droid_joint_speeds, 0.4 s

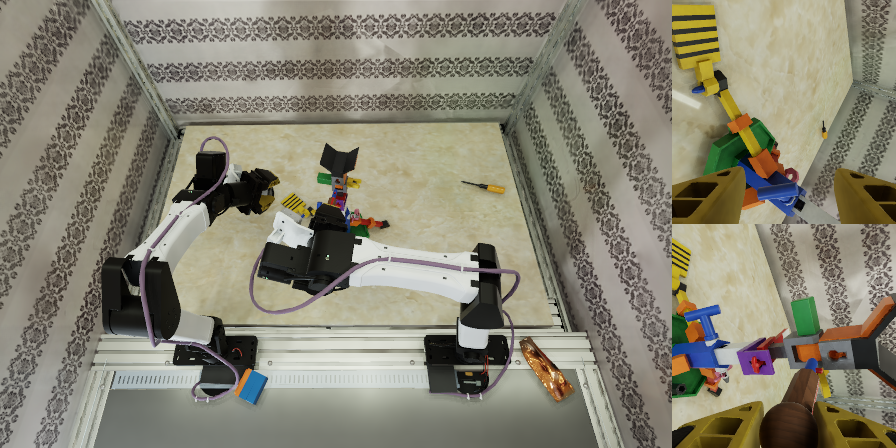R joints 80 103 103 -76 66 2, 208 23 312, 91 -4 -40, 37 -34 87, 26. L joints -3 81 55 -18 37 -67, 360 170 188, 50 -65 -57, 46 -36 81, 47. Camera -173 -11 966, 49 2 -87, 0 -100 -2

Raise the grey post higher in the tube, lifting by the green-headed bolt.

[0.01, -0.02, -0.03, 0.06, 0.00, -0.05, 1.00, -0.11, -0.09, -0.43, 1.35, 0.55, -0.58, 0.49]
